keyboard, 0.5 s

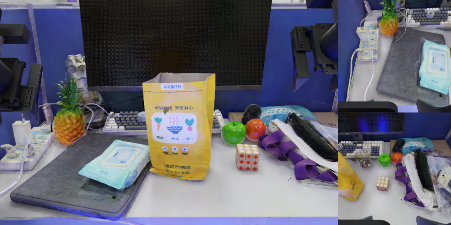R 294 159 573, -2 59 80, 100 1 2, 74. L -305 220 543, -1 66 75, 100 1 0, 72. Camera 450, 0 35 94, 100 0 0

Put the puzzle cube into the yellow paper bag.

R> a30 f44 w50 i6 e2 l1
